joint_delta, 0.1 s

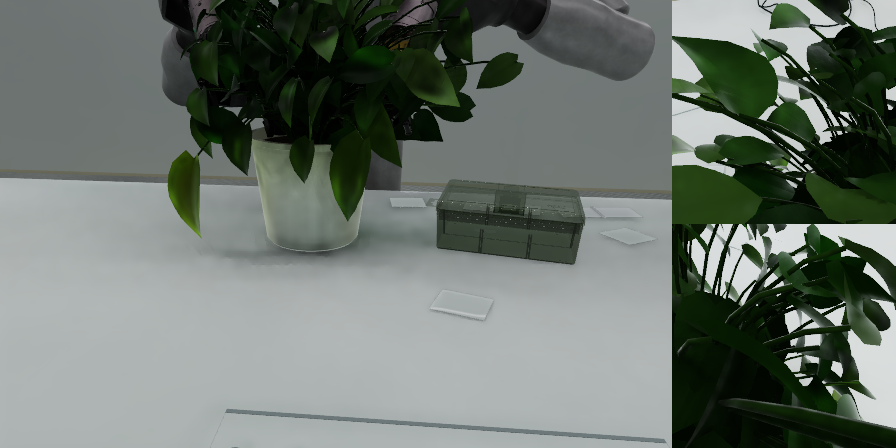R joints -5 18 -14 -131 18 68 2, 418 -110 145, 70 35 -63, 45 -89 -1, 45. L joints -32 34 58 -123 -89 40 70, 416 26 135, 67 -26 -69, -36 -93 0, 8. Camera 1047 41 245, -94 -7 -32, -8 100 1

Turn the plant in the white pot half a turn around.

R512533483511572492440498 L518466509492490475577492
